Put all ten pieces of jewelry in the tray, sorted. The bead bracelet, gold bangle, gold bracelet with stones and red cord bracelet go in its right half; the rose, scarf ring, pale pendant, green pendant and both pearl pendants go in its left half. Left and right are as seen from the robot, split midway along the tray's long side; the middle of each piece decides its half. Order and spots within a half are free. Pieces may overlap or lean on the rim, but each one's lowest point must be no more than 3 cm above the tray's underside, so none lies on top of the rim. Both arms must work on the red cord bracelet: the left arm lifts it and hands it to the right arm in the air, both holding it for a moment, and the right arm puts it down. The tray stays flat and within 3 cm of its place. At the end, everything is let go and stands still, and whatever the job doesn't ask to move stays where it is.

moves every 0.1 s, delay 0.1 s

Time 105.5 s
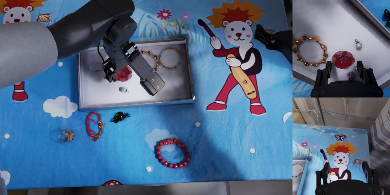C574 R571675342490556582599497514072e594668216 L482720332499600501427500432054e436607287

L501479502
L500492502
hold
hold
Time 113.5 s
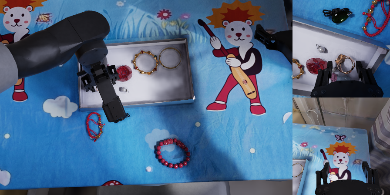C574 R571675342490556582599497514072e594668216 L470720322500600501407501464050e420608279

L499490500
L499482500
L500473502
L501468502
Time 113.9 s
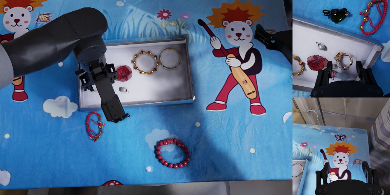C574 R571675342490556582599497514072e594668216 L469716322500600501407500463050e419606279

L501479502
L501492502
hold
hold
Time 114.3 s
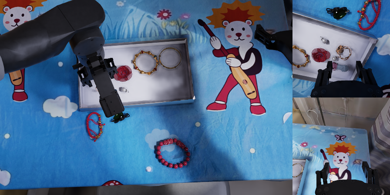C574 R571675342490556582599497514072e594668216 L470709322500600501407501463050e417602278

L505500489501502500510
L511501478501504500510
L515506470501506501507
L514508472502506501500
L513508474501505500500
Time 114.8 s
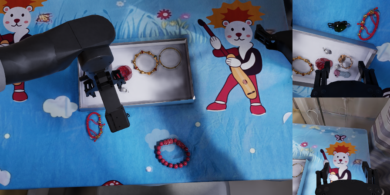C574 R571675342490556582599497514072e594668216 L474710314499600504405500468060e416602277

L507506484
L506505487500503500500
L506505487501503500500
L507506485
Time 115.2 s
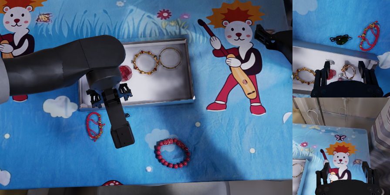C574 R571675342490556582599497514072e594668216 L478712308499600505404501473060e417603278

L505505488500502500500
L504504491
L504503492501502500500e505497503
L504504492e505497503
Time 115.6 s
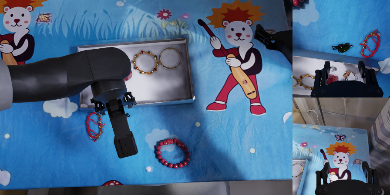C574 R571675342490556582599497514072e594668216 L480714304499600506403501475060e417604278

L503502493
L503502494500502501500
L502502496
L500501498
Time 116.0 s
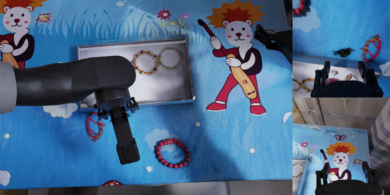C574 R571675342490556582599497514072e594668216 L481714302499600506403501477060e419603279

hold
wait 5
L500510500
L500520501
L500525500
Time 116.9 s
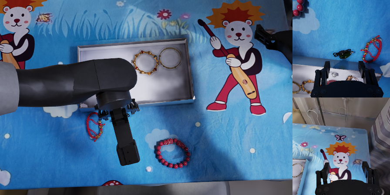C574 R571675342490556582599497514072e594668216 L481717302499600507403500477060e420604279

L500525499
L500518499
L500512499
L501505500500499499494
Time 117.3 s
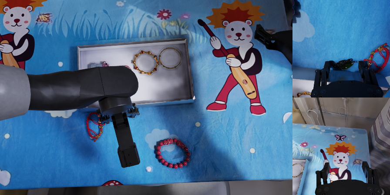C574 R571675342490556582599497514072e594668216 L481725301499600506403500477060e422609280

L501502500500499499494
L500502500500499500488
L500502500500500500488
L500502499500500500488
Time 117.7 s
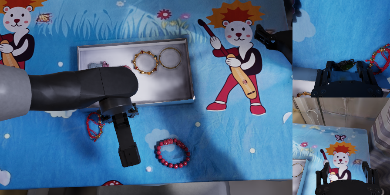C574 R571675342490556582599497514072e594668216 L482725302499600507403501477050e422609280

L499501499500500500488
L499501499500500500488
L499501499500500500488
L499501499500500500488
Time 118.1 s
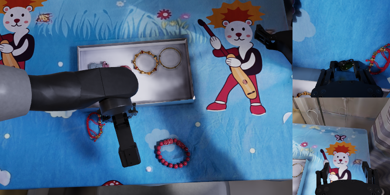C574 R571675342490556582599497514072e594668216 L482725302499600507403501477039e422609280

L499501499499500500494
L499501499499500500494
L500496499500500500494
L500491499500499500504
